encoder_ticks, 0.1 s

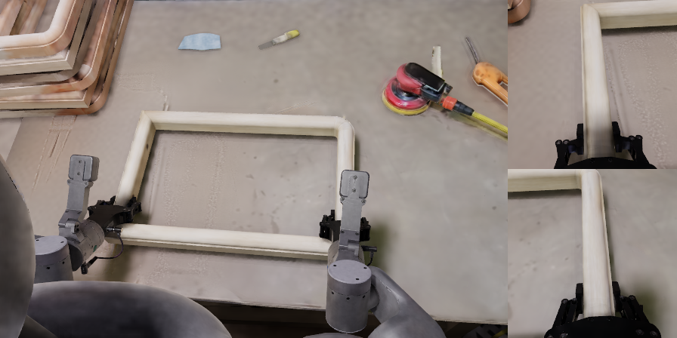R joints -29 49 -19 -124 57 18 -42, 354 -258 54, 75 -3 -66, -4 -100 0, 35. L joints -65 54 124 -121 -87 -20 61, 376 189 51, 75 -3 -66, -4 -100 0, 35. Camera 1 -202 876, 48 13 -87, 7 -99 -11
1721,2601,1837,632,2693,2256,1565,35,1306,2661,3455,675,1062,1822,2746,35

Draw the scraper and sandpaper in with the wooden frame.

1756,2592,1835,643,2694,2268,1570,0,1295,2655,3443,688,1054,1824,2742,0
